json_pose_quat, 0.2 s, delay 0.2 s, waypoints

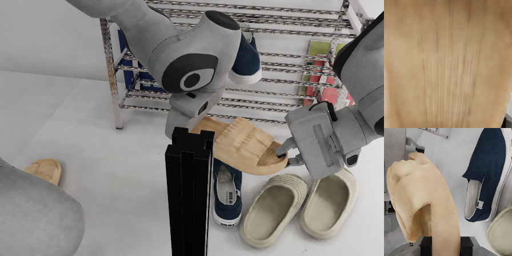R 315 -107 195, -24 85 -47, 14 -44 -88, 24. L 381 104 196, 7 22 -97, -93 36 1, 76. Camera -225 4 704, 76 12 -64, 16 -99 0
{"right": {"position": [0.315, -0.107, 0.195], "rotation": [0.512, -0.847, -0.126, 0.067], "gripper": 0.024}, "left": {"position": [0.381, 0.104, 0.196], "rotation": [0.091, -0.561, 0.820, 0.070], "gripper": 0.076}}

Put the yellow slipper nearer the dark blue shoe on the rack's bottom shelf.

{"right": {"rotation": [0.513, -0.847, -0.126, 0.066], "gripper": 0.000}, "left": {"position": [0.381, 0.103, 0.195], "rotation": [0.093, -0.562, 0.819, 0.071]}}
